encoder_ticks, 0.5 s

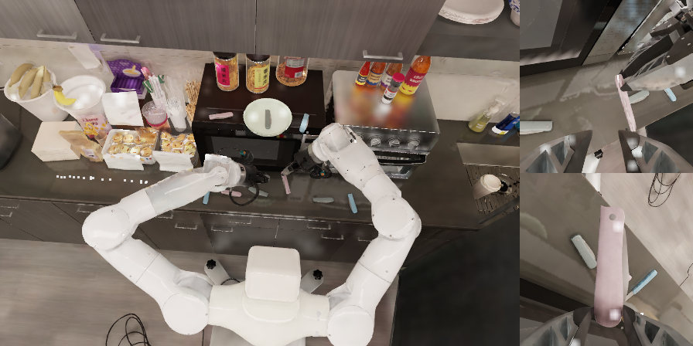R joints 32 -64 -41 -68 -73 -56 -48, 495 -30 217, -6 57 -82, -69 57 45, 20. L joints -40 -35 27 -115 -161 33 32, 445 44 262, 41 -54 -73, -36 -83 42, 19. Camera -84 34 1216, 50 3 -87, 10 -100 2
2413,1321,1585,1273,1218,1410,1503,20,1590,1652,2352,742,213,2425,2409,19

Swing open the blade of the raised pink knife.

2464,1370,1518,1193,1493,1458,1666,0,1681,1626,2310,760,297,2376,2336,19
